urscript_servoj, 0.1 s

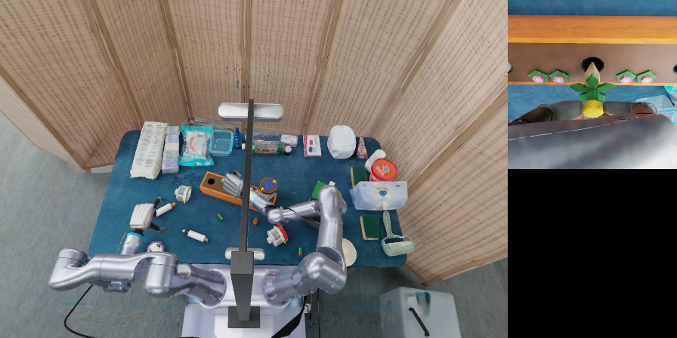R joints 71 -95 23 -94 -34 43 -113, 455 44 145, 47 -16 -87, 31 95 -1, 21, tips -11 101 115, -23 127 134, -28 82 85, -45 82 78, -63 85 73. L joints -2 -61 2 -107 90 85 4, 287 335 177, 35 -60 -72, 93 12 36, 103, tips 0 65 143, 9 159 147, 16 84 79, 34 89 74, 51 88 66. Camera -188 -7 1331, 52 -1 -85, 2 -100 3
servoj([1.2445, -1.6507, 0.4064, -1.6376, -0.5930, 0.7546, -1.9781]) # right
rq_move(203) # right
set_thumb([-0.011, 0.101, 0.115]) # right
set_index([-0.023, 0.127, 0.134]) # right
set_middle([-0.028, 0.082, 0.085]) # right
set_ring([-0.045, 0.082, 0.078]) # right
set_little([-0.063, 0.085, 0.073]) # right
servoj([-0.0297, -1.0694, 0.0398, -1.8715, 1.5732, 1.4848, 0.0729]) # left
rq_move(0) # left
set_thumb([0.000, 0.065, 0.143]) # left
set_index([0.009, 0.159, 0.147]) # left
set_middle([0.016, 0.084, 0.079]) # left
set_ring([0.034, 0.089, 0.074]) # left
set_little([0.051, 0.088, 0.066]) # left

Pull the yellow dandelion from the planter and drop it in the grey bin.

servoj([1.2666, -1.4940, 0.4032, -1.7949, -0.5304, 0.8199, -2.0424]) # right
rq_move(255) # right
set_thumb([-0.011, 0.100, 0.116]) # right
rq_move(2) # left
